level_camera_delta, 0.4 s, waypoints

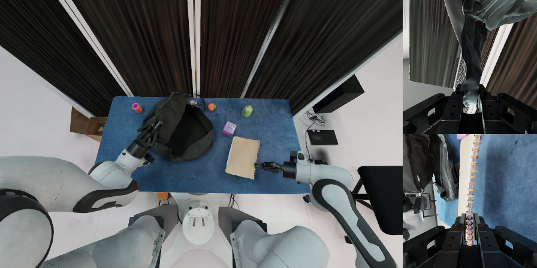R 291 741 124, -85 47 23, 45 88 -11, 10. L -181 591 272, 60 -23 77, -72 25 64, 11. Camera 848, 1 93 36, 100 -1 0

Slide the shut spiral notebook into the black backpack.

R504490502500501504490 L501501500499501500489
